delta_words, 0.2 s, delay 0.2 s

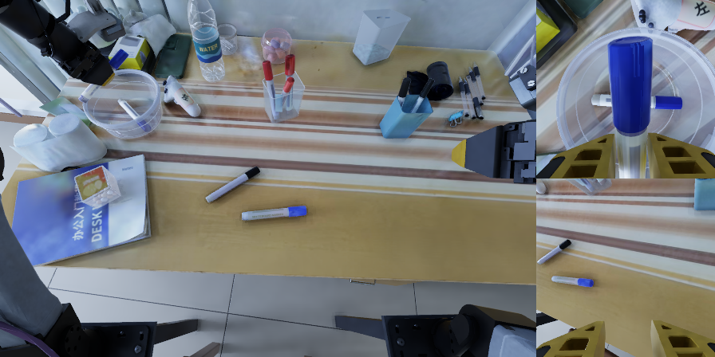R 277 316 190, -44 78 44, 89 40 19, 25. L -329 407 432, 20 95 26, 73 4 -68, 16. Camera 545, 1 90 43, 100 -1 0

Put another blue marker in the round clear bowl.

R right 0 tipaway 0 close 1 L right 8 up 11 away 1 tipaway 1 cw 1 tipright 2 close 16
